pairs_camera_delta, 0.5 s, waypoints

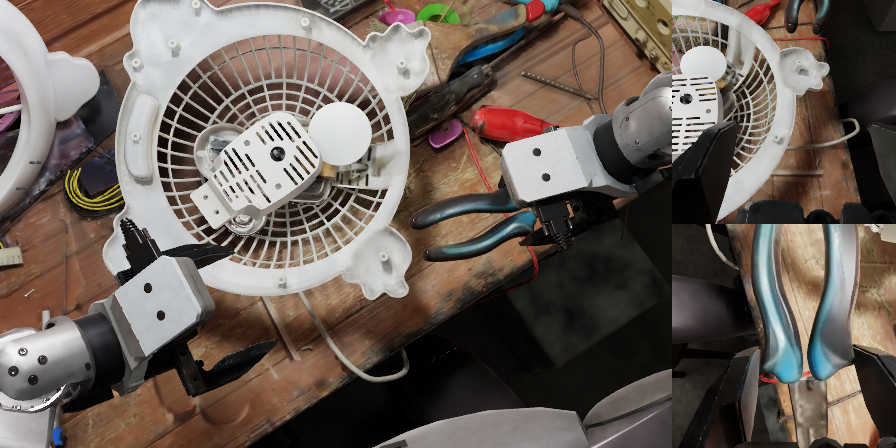R 156 -12 687, -47 37 80, -28 -92 26, 49. L -70 57 607, 75 -22 62, 44 87 -22, 72. Camera 782, 0 -23 -97

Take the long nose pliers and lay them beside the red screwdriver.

R: position x=+37 y=-17 z=+46 rotation rx=+2.0 ry=+1.2 rz=+6.0 grip=-17 | L: position x=-10 y=+3 z=-15 rotation rx=-0.6 ry=+0.6 rz=+0.0 grip=+1
